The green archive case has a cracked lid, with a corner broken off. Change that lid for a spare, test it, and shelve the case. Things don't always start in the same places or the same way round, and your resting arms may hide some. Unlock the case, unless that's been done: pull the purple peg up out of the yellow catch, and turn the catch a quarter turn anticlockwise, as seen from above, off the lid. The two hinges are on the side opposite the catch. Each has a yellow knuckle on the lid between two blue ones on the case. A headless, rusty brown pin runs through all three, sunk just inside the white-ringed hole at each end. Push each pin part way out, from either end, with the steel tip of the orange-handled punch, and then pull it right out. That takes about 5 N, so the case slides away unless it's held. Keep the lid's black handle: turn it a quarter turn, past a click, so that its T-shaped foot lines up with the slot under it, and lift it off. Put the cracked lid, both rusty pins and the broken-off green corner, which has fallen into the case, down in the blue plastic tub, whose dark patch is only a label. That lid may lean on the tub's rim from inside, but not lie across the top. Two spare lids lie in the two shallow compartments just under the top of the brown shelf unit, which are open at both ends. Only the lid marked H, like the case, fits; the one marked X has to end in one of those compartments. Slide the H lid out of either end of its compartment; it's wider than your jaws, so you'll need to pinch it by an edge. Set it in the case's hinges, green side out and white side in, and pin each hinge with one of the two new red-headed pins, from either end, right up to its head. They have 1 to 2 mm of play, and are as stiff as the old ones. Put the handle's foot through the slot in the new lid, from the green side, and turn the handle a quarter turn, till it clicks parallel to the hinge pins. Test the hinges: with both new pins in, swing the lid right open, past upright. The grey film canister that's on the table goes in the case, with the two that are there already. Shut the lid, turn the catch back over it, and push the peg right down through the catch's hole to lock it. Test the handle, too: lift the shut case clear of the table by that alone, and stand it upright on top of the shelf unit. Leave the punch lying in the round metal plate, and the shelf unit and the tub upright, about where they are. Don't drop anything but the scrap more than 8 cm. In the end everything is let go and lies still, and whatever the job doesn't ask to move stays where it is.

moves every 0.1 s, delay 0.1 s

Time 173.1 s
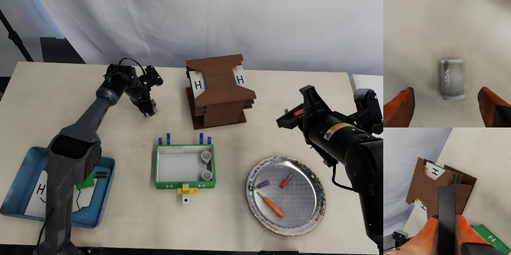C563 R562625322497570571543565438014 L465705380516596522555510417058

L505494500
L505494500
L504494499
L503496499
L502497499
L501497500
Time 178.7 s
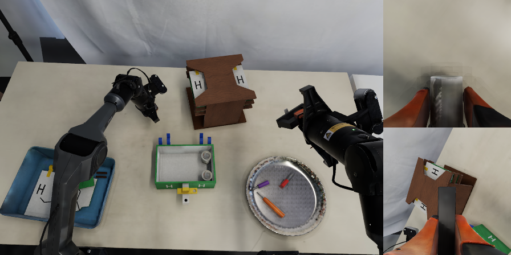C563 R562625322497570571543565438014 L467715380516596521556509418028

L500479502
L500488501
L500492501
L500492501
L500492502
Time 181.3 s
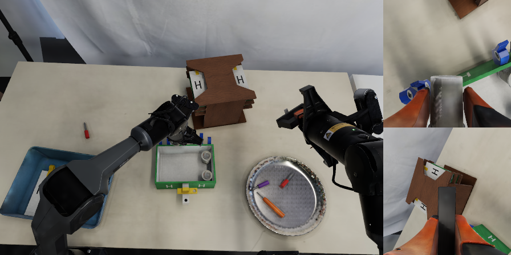C563 R562625322497570571543565438014 L494691340504596527591508460028

L508516467500487501490
L509524469500489501490
L508530475501490501490
L504537486501494501490
L502539494
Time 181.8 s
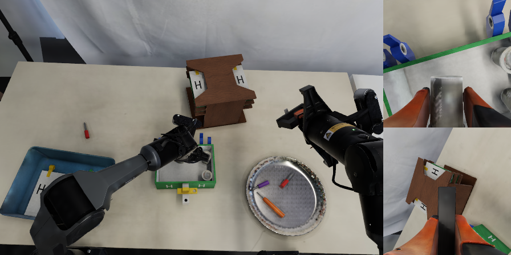C563 R562625322497570571543565438014 L496698328498596527596510474028

L501532499
L500531500
L500529499
L500530499
L499524498
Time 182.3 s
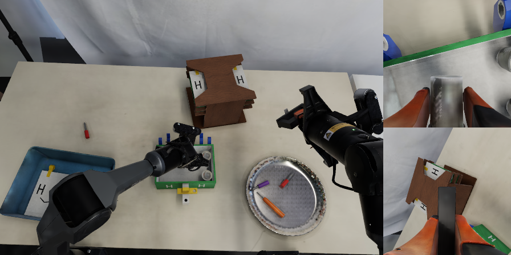C563 R562625322497570571543565438014 L497707328498596528597509477028

L499521498
L499520498
L500520498
L499521497
L499518497
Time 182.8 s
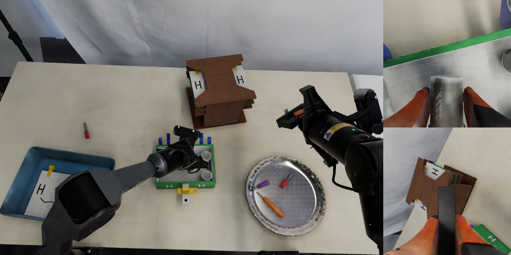C563 R562625322497570571543565438014 L497712328498596529597509477028

L499518497
L499518497
L498517497
L498515497
L498513497
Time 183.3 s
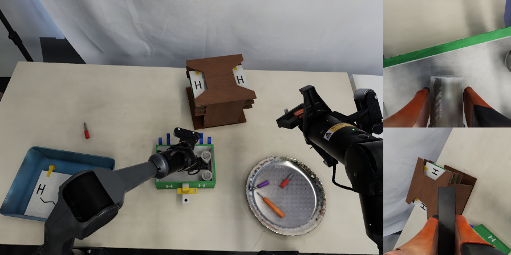C563 R562625322497570571543565438014 L497715328498596529597509477028

L498512497
L498512497
L498511497498501501516
L499509497498501501516
L500505498499501500514
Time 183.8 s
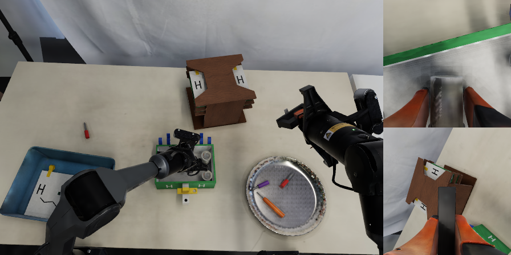C563 R562625322497570571543565438014 L497717328497596528597510477036

L500503498
hold
hold
hold
hold
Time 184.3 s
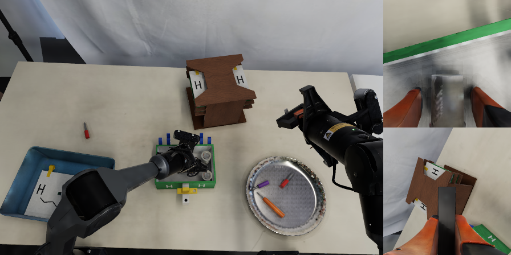C563 R562625322497570571543565438014 L496718327497596528597510476043

hold
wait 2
L500489500
L500478500
L499465501
L500454502
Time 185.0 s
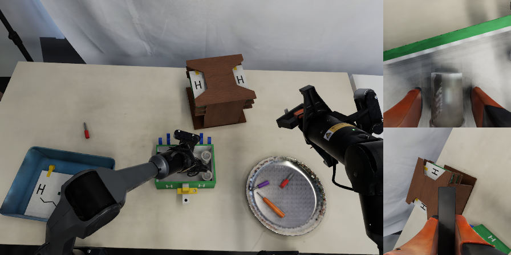C563 R562625322497570571543565438014 L496716327497596527596510475043

L500447503
L499445503502500500500
L496452509505505499500
L494460516509510498500
L492469524513515497500
